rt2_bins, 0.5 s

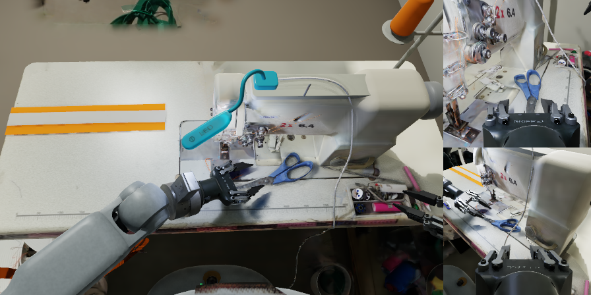R 241 -375 167, 58 53 -62, 67 -74 0, 36. L 345 -105 38, 35 -85 -40, -93 -38 -1, 59. Camera 99 26 756, 41 -6 -91, -5 -100 5

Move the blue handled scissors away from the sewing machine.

0 128 128 128 128 128 128 164 129 117 128 129 128 130 106
